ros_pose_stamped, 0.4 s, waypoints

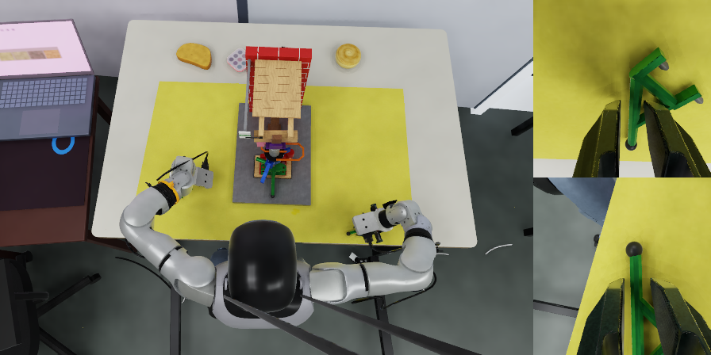R 149 -273 13, -15 49 -86, 97 26 -1, 18. L 288 248 14, 3 27 -96, -100 6 -2, 16. Camera -5 0 1024, 30 -1 -96, 0 -100 1
right_pose: {position: {x: 0.1493, y: -0.2729, z: 0.0131}, orientation: {x: -0.587, y: -0.764, z: -0.157, w: 0.216}}
right_gripper: {position: 0.0179}
left_pose: {position: {x: 0.2884, y: 0.2475, z: 0.0141}, orientation: {x: -0.679, y: 0.721, z: 0.088, w: 0.107}}
left_gripper: {position: 0.0160}

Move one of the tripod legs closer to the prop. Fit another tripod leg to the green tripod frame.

right_pose: {position: {x: 0.1472, y: -0.2703, z: 0.0114}, orientation: {x: -0.581, y: -0.767, z: -0.156, w: 0.222}}
right_gripper: {position: 0.0174}
left_pose: {position: {x: 0.2870, y: 0.2480, z: 0.0120}, orientation: {x: -0.679, y: 0.721, z: 0.089, w: 0.106}}
left_gripper: {position: 0.0147}
